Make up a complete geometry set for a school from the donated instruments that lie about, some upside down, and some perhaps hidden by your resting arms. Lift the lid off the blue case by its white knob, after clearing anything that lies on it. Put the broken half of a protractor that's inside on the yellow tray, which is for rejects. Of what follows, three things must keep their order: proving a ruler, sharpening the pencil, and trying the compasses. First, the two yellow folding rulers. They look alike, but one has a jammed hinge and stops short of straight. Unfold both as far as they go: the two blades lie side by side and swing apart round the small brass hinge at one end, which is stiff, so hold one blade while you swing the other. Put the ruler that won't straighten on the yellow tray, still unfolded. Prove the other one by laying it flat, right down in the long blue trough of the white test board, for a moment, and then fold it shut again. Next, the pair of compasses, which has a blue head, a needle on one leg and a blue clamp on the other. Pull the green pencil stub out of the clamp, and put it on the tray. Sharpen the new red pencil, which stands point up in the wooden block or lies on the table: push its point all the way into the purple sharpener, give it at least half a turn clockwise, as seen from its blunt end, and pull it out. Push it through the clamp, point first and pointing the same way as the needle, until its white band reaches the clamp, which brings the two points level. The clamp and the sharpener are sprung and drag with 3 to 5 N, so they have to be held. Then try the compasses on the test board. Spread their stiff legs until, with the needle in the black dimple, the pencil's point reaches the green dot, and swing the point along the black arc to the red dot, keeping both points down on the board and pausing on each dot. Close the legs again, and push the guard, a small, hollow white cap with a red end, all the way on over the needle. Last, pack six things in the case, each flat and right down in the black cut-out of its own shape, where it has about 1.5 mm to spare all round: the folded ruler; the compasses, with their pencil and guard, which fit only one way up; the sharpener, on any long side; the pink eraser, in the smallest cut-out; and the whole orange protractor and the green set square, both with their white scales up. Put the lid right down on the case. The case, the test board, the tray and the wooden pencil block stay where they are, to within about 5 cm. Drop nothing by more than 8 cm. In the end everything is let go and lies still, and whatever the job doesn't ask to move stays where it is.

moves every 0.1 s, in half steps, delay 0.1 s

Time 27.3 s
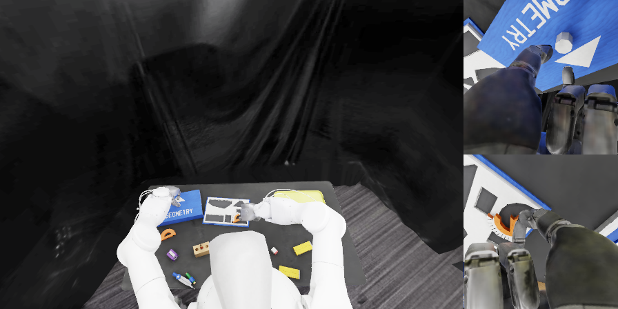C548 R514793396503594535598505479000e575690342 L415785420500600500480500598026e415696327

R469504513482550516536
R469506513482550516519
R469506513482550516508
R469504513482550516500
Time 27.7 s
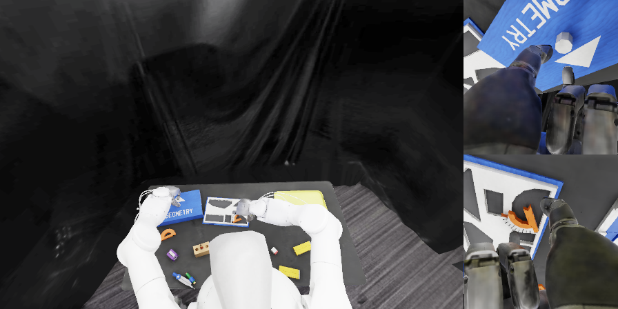C548 R507794400502598520579511439052e574696342 L415785420500600500480500598026e415696327

R469504513482550516500
R469506513482550516500
R481504506491528509500
R494502499498506502500
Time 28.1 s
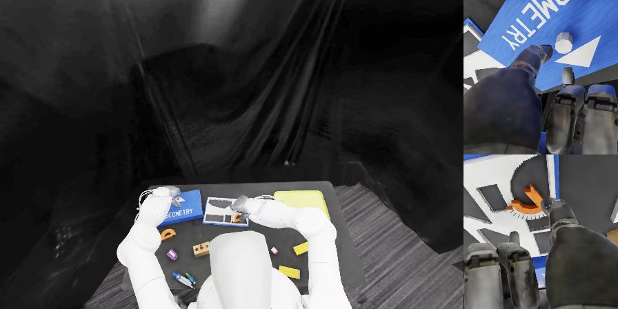C548 R501794403495600508551509415052e572702342 L415785420500600500480500598026e415696327

hold
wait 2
R500506500
R500512502
R500512500
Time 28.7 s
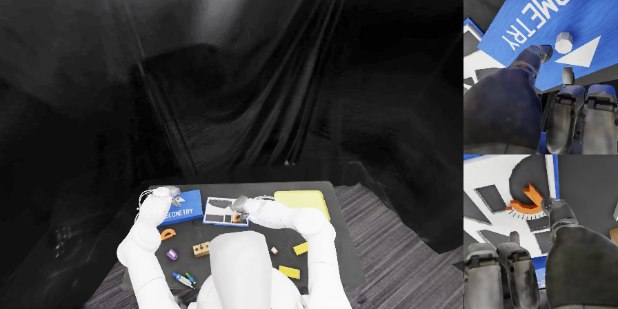C548 R501795403495600507550509414052e571703342 L415785420500600500480500598026e415696327

R500512500500498500500
R498510500
R498508500
R500508500
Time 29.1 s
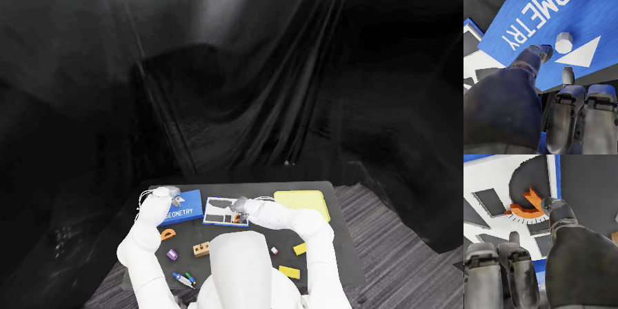C548 R500798403495600507550509414052e570704342 L415785420500600500480500598026e415696327

R500508500
R500506500
R500504500
R500506500
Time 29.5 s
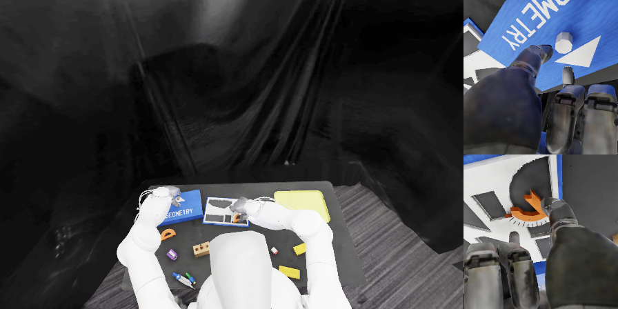C548 R500799403495600507550509414052e569705342 L415785420500600500480500598026e415696327

R498508500
R498508500
R500506500
R500506500
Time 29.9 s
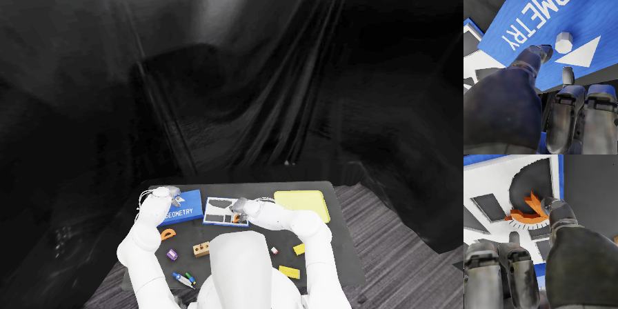C548 R500800403495600507550509414052e569706342 L415785420500600500480500598026e415696327

R500508500
R498506500
R498504500
R500506500
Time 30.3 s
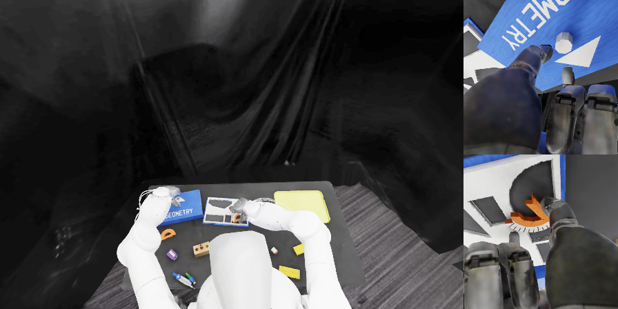C548 R500802403495600507550509414052e568707342 L415785420500600500480500598026e415696327

R500504498
hold
hold
hold
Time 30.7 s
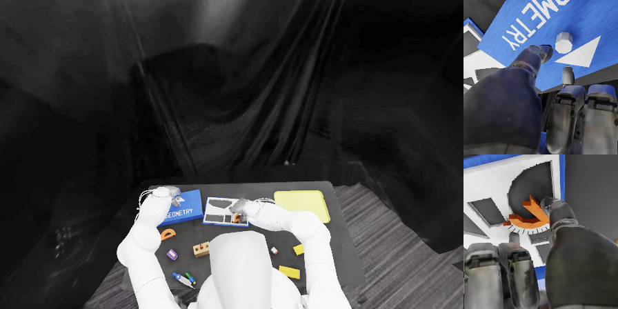C548 R500802403494600507550509414052e568708341 L415785420500600500480500598026e415696327

hold
R500500500500498500460
R500500500500498500460
R500500502500500500460
R500500502500500500460
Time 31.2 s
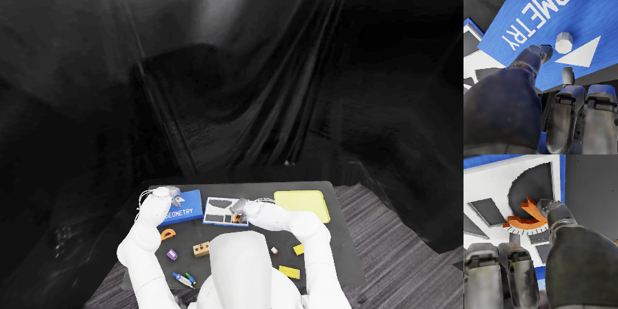C548 R500802403495600507551509414044e568708341 L415785420500600500480500598026e415696327

R500500500500500500460
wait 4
R500486500
R500470500
R522460504500502500490
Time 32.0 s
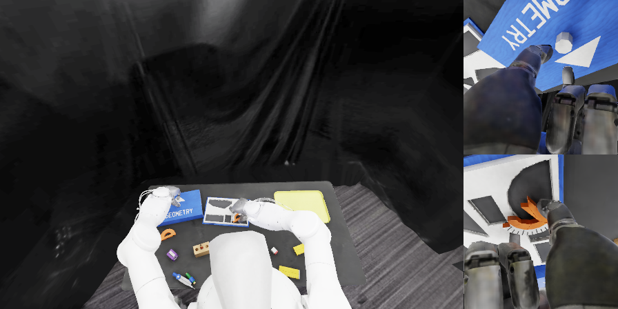C548 R500800403495600507551509415044e569706342 L415785420500600500480500598026e415696327

R544456506498506498490
R579474513496512498490
R603494517494514497490
R611500516494514497490
